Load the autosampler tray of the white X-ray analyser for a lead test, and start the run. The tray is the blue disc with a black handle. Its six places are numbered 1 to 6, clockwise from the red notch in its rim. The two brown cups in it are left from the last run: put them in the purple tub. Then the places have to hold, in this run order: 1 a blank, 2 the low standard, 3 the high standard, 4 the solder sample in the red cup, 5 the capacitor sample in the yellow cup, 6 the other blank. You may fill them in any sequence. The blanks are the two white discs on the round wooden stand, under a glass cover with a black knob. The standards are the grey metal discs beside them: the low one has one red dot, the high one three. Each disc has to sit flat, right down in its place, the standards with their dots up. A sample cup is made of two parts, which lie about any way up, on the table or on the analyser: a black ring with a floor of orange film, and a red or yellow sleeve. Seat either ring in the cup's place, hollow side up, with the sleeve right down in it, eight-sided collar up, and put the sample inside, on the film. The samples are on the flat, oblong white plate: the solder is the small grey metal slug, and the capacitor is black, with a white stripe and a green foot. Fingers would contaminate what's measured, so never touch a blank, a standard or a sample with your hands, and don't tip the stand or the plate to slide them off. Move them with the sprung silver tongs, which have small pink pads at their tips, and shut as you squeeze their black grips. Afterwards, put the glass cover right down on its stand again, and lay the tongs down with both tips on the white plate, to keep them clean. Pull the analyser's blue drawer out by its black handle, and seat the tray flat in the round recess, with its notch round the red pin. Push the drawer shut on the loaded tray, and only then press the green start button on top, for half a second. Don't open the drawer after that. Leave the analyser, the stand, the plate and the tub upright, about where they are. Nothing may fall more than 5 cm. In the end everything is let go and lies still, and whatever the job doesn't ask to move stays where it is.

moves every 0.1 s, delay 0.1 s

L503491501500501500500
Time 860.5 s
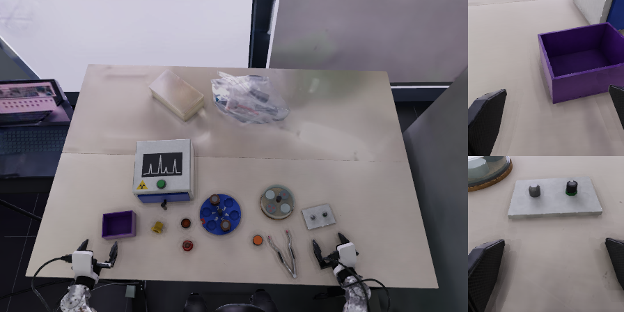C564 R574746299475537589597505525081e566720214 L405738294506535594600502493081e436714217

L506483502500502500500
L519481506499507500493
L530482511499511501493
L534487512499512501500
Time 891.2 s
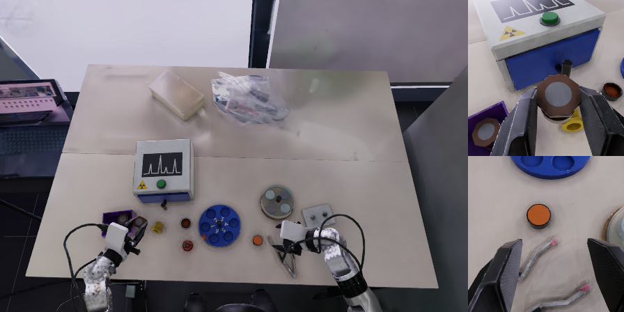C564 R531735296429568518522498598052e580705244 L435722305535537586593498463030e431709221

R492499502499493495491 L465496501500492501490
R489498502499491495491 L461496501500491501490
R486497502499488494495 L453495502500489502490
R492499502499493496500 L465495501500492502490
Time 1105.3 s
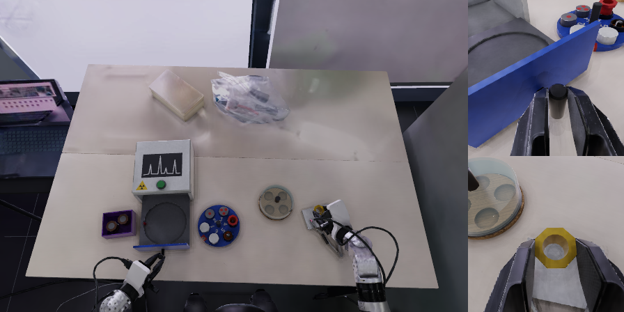C564 R565733317462556574590503544030e582704237 L451735283551536578583501445014e429693206

R462483494505494500490 L501501498
R462487492503494499490 L501501498
R461491491501494498490 L501501498
R460494490500494498490 L501501498
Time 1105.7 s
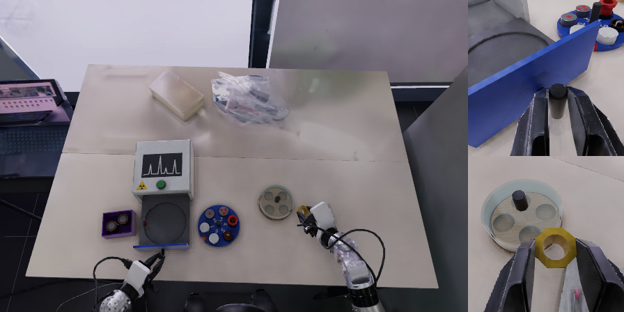C564 R551729314457553573586501550030e581706237 L451735283551536578583501445014e429693206

R459495490499494498490 L501501498
R460496490498494498490 L501501498
R460497489498494498490 L501501498
R460498488498494497490 L501501498
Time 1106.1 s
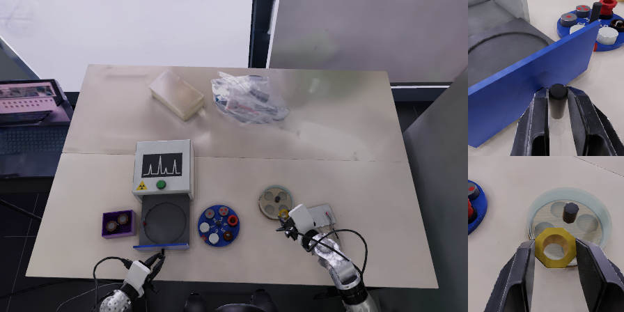C564 R537728311453556568582500557030e578709242 L451735283551536578583501445014e429693206

R460499488498494497490 L501501498
R460499488498494497490 L501501498
R461500488497494497490 L501501498
R462500488497494497490 L501501498
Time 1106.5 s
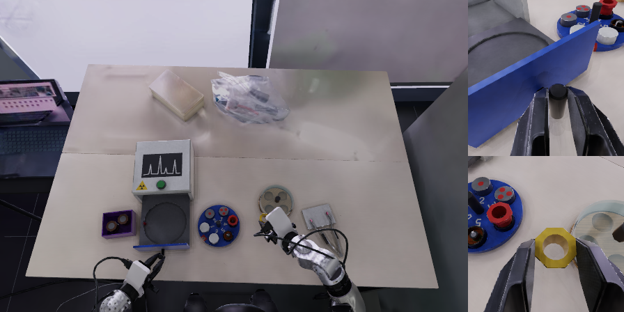C564 R522728308450559563578499562030e572712250 L451735283551536578583501445014e429693206

R462501488497494497490 L501501498
R462502488497494497490e479498522 L501501498
R462502488496494496490e482494522 L501501498
R465504489494495495490 L501501498
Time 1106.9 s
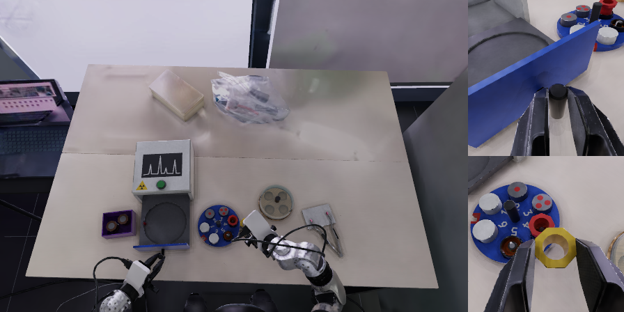C564 R508728304448563557573498568030e562714258 L451735283551536578583501445014e429693206

R469506490492496495490 L501501498
R476507492492497494490 L501501498
R482507494493498495490e490488516 L501501498
R490508496494499495490e497488511 L501501498
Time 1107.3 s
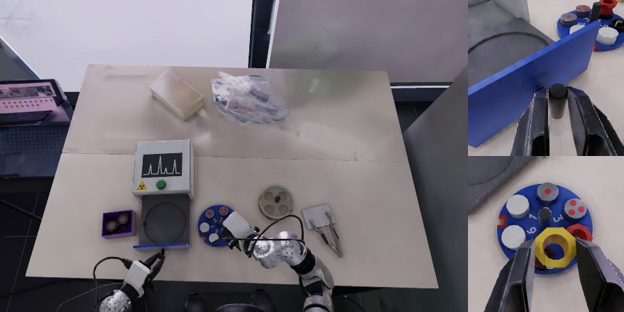C564 R498730301449571549569499573030e556712265 L451735283551536578583501445014e429693206

R496510498495500496490 L501501498
R497509499496500497490 L501501498
R498507501497501498490 L501501498
R498505502498501498490 L501501498
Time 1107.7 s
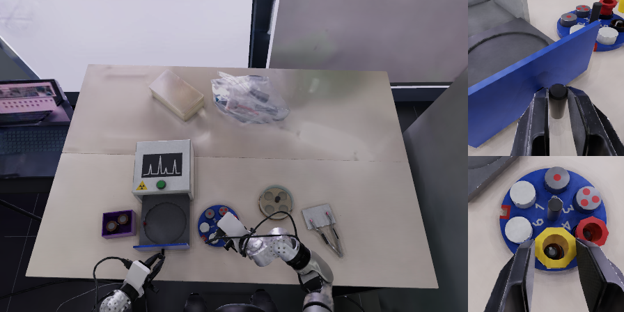C564 R497734300453577544568499573030e555709267 L451735283551536578583501445014e429693206

R498505503498501498490 L501501498
R498504503498500498490 L501501498
R499502503e501493505 L501501498
R499499503 L501501498
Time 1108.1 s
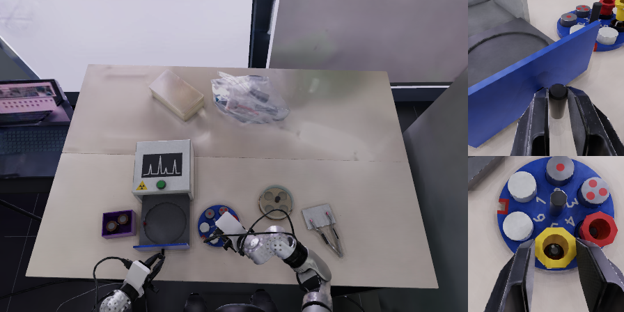C564 R497737300456580541568500574030e554709268 L451735283551536578583501445014e429693206

R498497503 L501501498
R496496502 L501501498
R497495503 L501501498
R498495503 L501501498
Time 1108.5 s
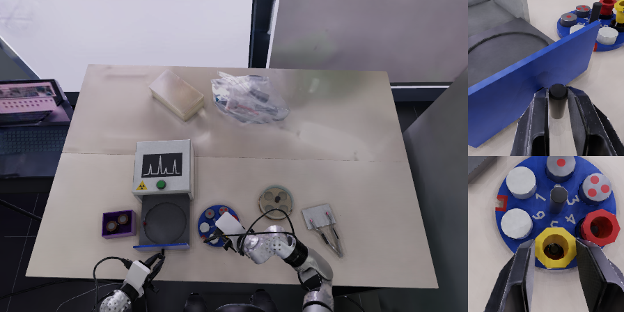C564 R497738300456581540568500574030e554708268 L451735283551536578583501445014e429693206

R498496502 L501501498
R499497501 L501501498
R499498501 L501501498
L501501498
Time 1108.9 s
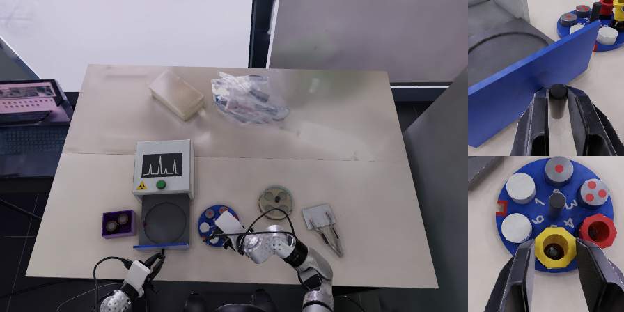C564 R496737300456580541568500573030e554708269 L451735283551536578583501445014e429693206

L501501498
L501501498
R500501500499500499490 L501501498
R499503500 L501501498
R499507499 L501501498
R500509499 L501501498
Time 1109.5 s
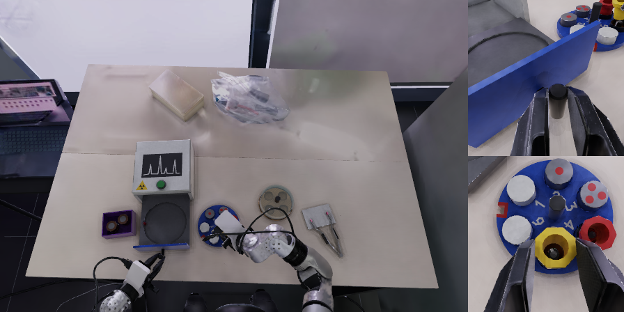C564 R496737300456580540568500573030e554708269 L451735283551536578583501445014e429693206

R501507500 L501501498
R500505500 L501501498
R500503500 L501501498
R501503499 L501501498
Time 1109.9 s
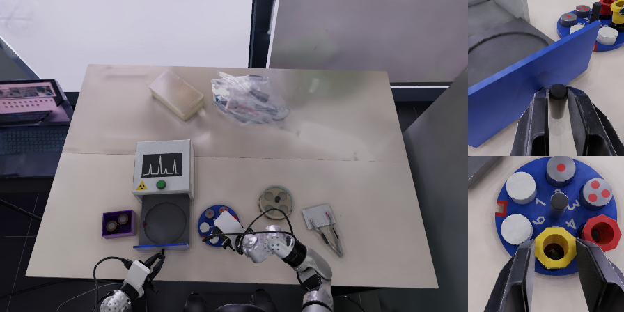C564 R496738300456580540568500573030e554708269 L451735283551536578583501445014e429693206

R501503499 L501501498
R501502499 L501501498
L501501498
L501501498
R501502499 L501501498
R501502499 L501501498
L501501498
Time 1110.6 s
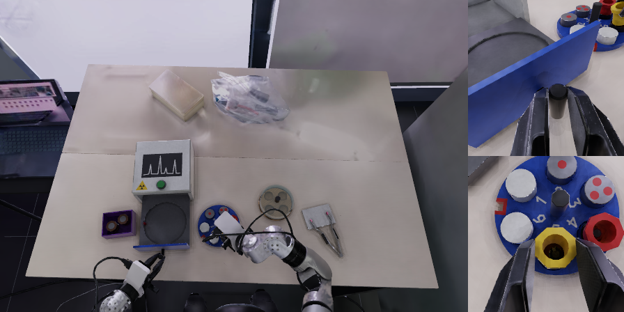C564 R496739300456581540568500573030e554708268 L451735283551536578583501445014e429693206

L501501498
R500501500501500501490 L501501498
R500502500502501502490 L501501498
R500502500503500502490 L501501498
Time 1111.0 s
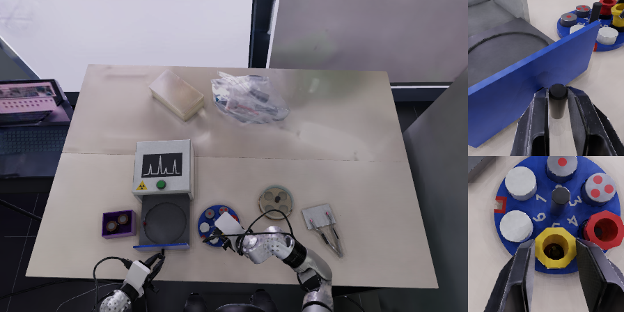C564 R496739300456580540568500573030e554709268 L451735283551536578583501445014e429693206

R500502501503500502490 L501501498
L501501498
L501501498
R500500500502500502490 L501501498
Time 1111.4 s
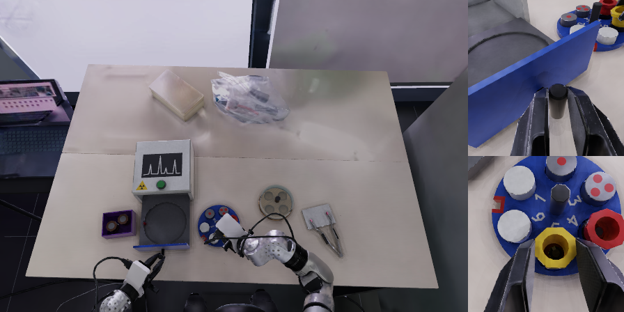C564 R496740300455578543568500573030e555710266 L451735283551536578583501445014e429693206

R500501499503500504490 L501501498
R500501499506500506490 L501501498
R500500499508500508490 L501501498
R501500500510500510490 L501501498
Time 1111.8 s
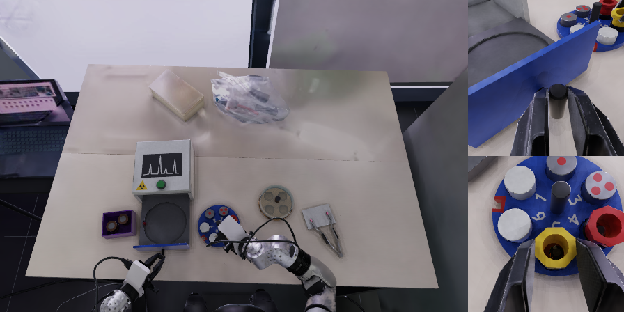C564 R496741300451574546569500573030e558712263 L451735283551536578583501445014e429693206

R501501499511499511490 L501501498
R500500499508499507490 L501501498
R500500500504499502490 L501501498
L501501498
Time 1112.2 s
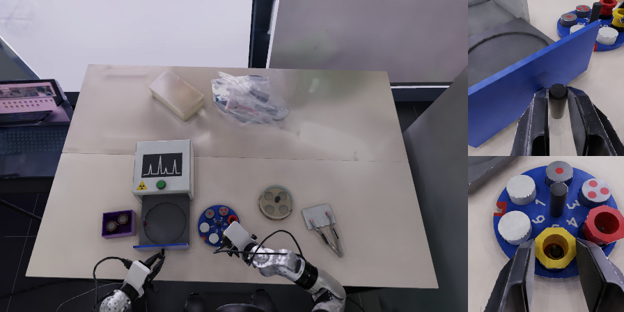C564 R497741299444563553569500573030e563715257 L451735283551536578583501445014e429693206

L501501498
L501501498
L501501498
L501501498
L501501498
R500501500500500500514 L501501498499500499516
R500501500500500500508 L501501498499500499516
R500501499500500500506 L501501498499500499512
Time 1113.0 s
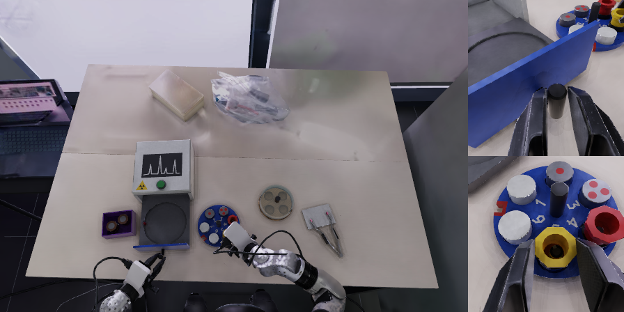C564 R497741299444563553568500573035e563715257 L451735282552536577583500444022e429693206

hold
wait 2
R501491499 L498491497
R503482497 L496482494
R516478498502498503500 L502471502501493500500
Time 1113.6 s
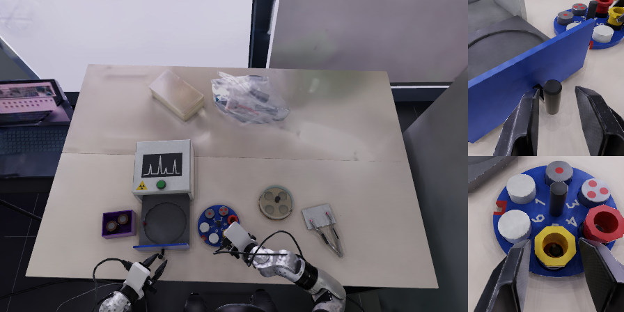C564 R497740299444563554569499573038e564714256 L451734281552537577583499444028e429691205

R528478500503495505500 L510466512502487500500
R525483502504496505500 L512472513502488500500
R523487505505494508500 L514480514501488499500
R527492507506493510500 L514486517500486500500
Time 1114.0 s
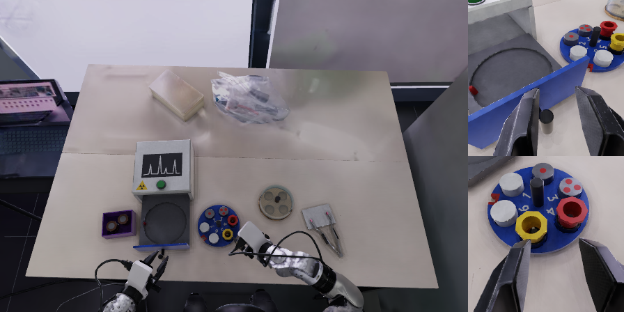C564 R506735298439560552565500576038e572710252 L454724283542536583589500455028e429685203

R536494511508494508500 L517488517499486500500
R534493512509493509500 L522493519497486500500
R536494513509493509500 L527499520496486499500e482509545
R539496514509493509500 L530504519494486499500e482506563
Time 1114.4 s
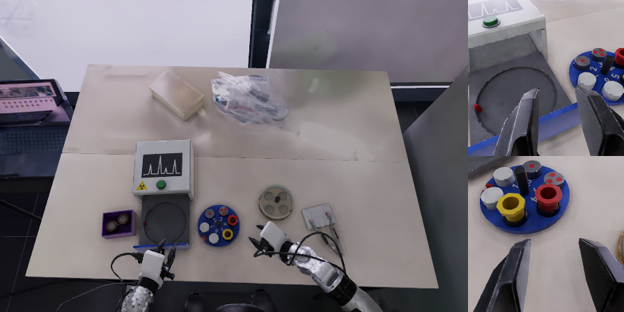C564 R518735300430551550559503581038e580705243 L461719291527534590596502471028e426687210

R526495511507496506500 L528513515491487500500
R513496507504499502500 L528520514489489499500
R504496504 L530529510486491500500e517553552
R504498503 L522530501487496502500e516541530
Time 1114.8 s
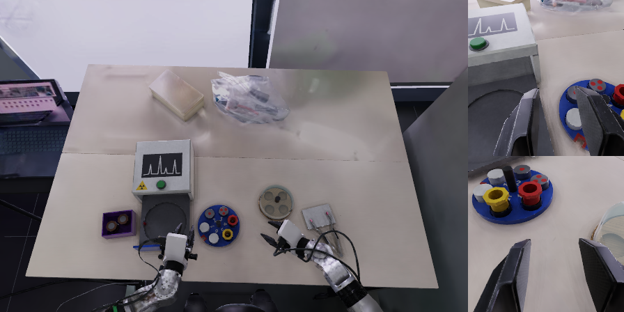C564 R525735302424543549555501584038e582704238 L472717301515534593599498484028e424694233

R504498503 L519528504486498505500
R504498503 L518523509488497505500
R503499502 L524518513489498503500
L516520509489498504500
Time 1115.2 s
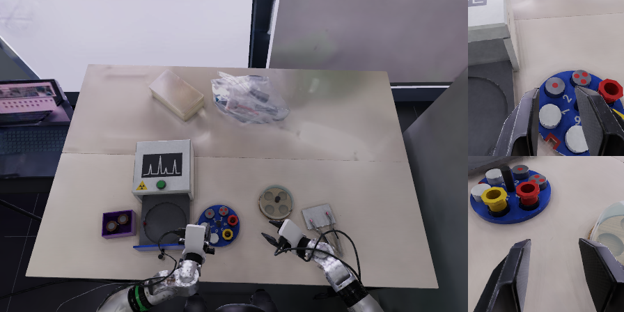C564 R526734303424543550555501583038e582704238 L481724304512546588599496488028e432707246

L512516507488498504500
L510513505488498504500
L510510503489499503500
L508508502490500503500
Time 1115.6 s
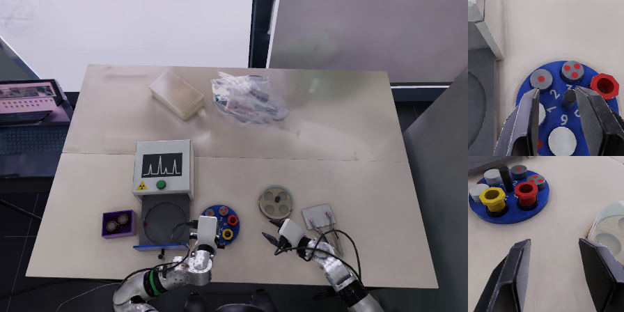C564 R526734303425543550555500583038e582704238 L487729306508558581600498491028e439711255

L506505503493500502500
L505504502492500502500
L505505502491500502500
L507505501489501502500
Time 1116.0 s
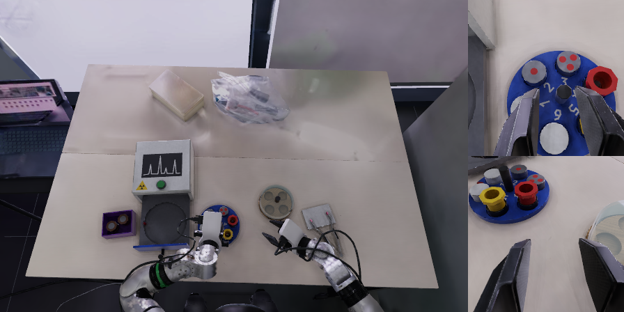C564 R526734303425543550555501583038e582704238 L489731306507567574600499492028e442710259

L506505501489500501500
L504502501493500501500e506497509
L501499502
L500495504
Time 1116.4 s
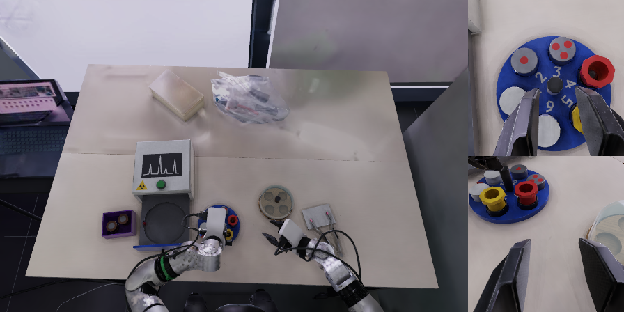C564 R526734303425543550555501583038e582704238 L490734305506576565600499492028e445710262

L500494504
L500495504e498494504
L500496503e498494504
L500497502
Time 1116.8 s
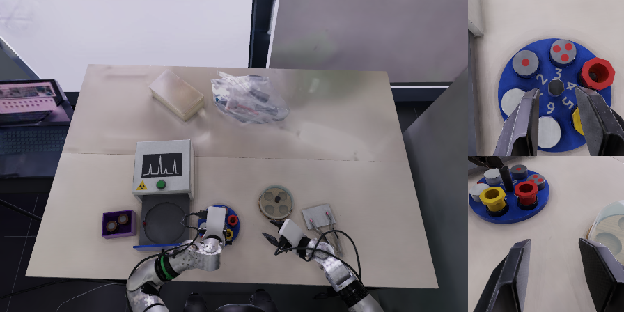C564 R526734303425543550555501583038e582704238 L490733306506575566600499492028e446710262

hold
Le498497502
Le497496502
Le497496502
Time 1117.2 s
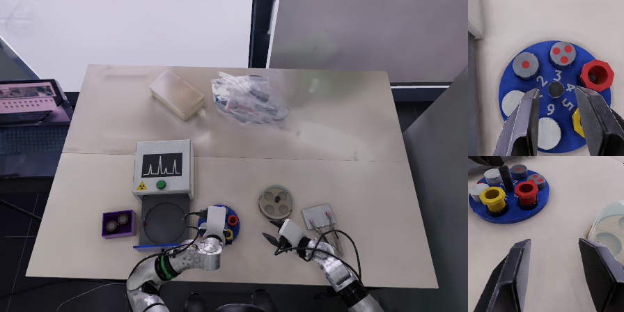C564 R526734303425543550555501583038e582704238 L491733306506575566600500492028e446710262

Le497496502
L500504502500500500495
L500509503500500500495
L500512503
L500511504
L501509503
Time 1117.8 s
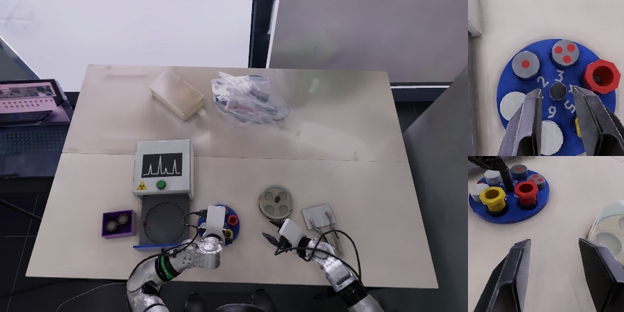C564 R526734303425543550555501583038e582704238 L490736307506575566600499493024e446711262

L501509503
L501509503
L500509503
L500506501
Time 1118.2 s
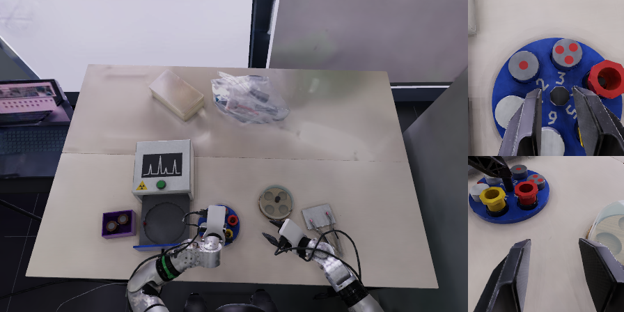C564 R526734303425543550555501583038e582704238 L490738308506575566600499493024e446712261

L501504500
L501502500501500501476
L501501500501500501476e498497501
L500501500501500501487e498497501
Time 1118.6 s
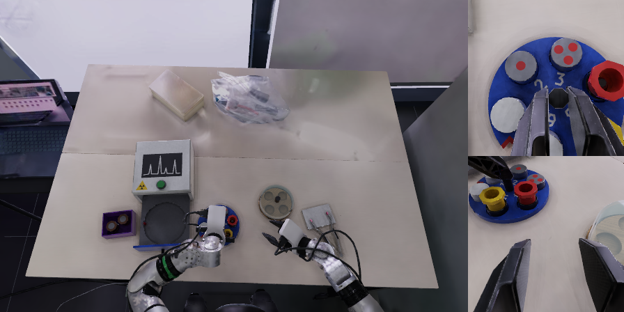C564 R526734303425543550555501583038e582704238 L491739308506575566600499493014e446712261

L500501499500501500487
L500501499500501500487
hold
hold
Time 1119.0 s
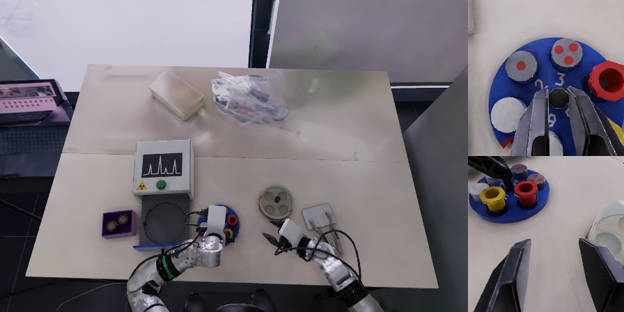C564 R526734303425543550555501583038e582704238 L491739309505575566600499493014e446711261

hold
hold
L500499499500503500490
L500496500500506500490
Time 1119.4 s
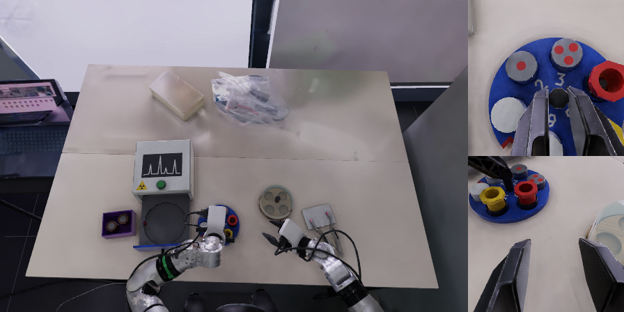C564 R526734303425543550555501583038e582704238 L491739308506575566600499492014e445711261

L500491500499511500490
L501485501499516500490
L502479502500519499490
L504475504501520497490
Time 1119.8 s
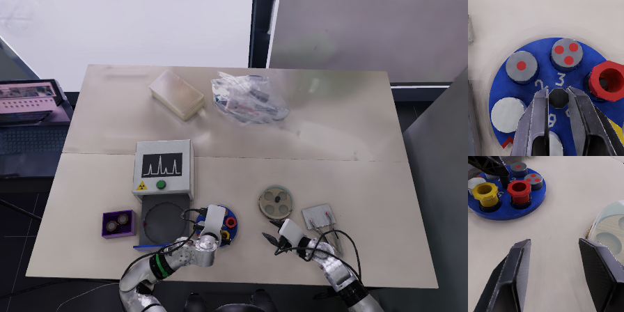C564 R526734303425543550555501583038e582704238 L489738308513576564597502478014e442707262

L500477504501521496490
L495479505501521496490
L484483507502519496490
L478485509503519495490
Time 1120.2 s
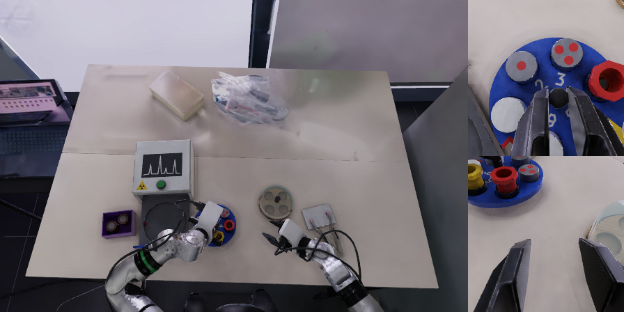C564 R526734303425543550555501583038e582704238 L488733307532577556588498453014e436699261

L468487510504515495490
L462488510504511496490
L472487511505506497490
L473486511506504497490
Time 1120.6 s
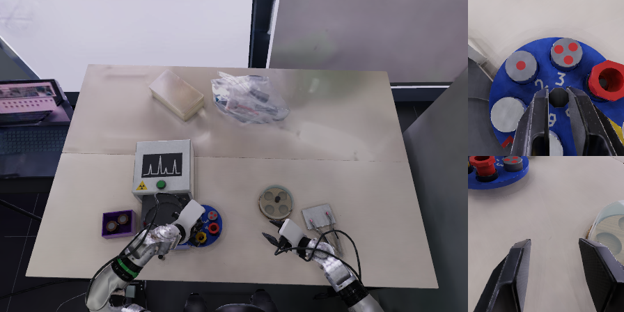C564 R526734303425543550555501583038e582704238 L477733307544577547578494438014e429693254

L470487509505503496490
L473489509505501498490
L473490508504500499490
L474488507505501498490
